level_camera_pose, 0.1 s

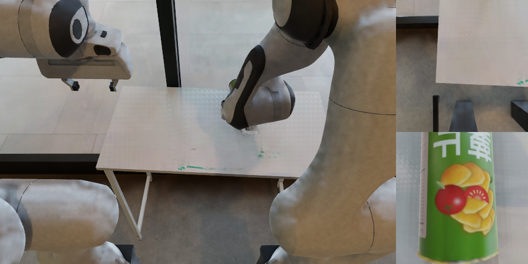R 165 762 663, -2 99 12, 100 1 5, 0. L -253 477 530, -1 100 1, 100 1 -2, 78. Camera 834, -1 78 63, 100 1 0
R541691416498599512600501505000 L437619383499600501600501498078

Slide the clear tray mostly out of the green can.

R541696417498599512600501507000
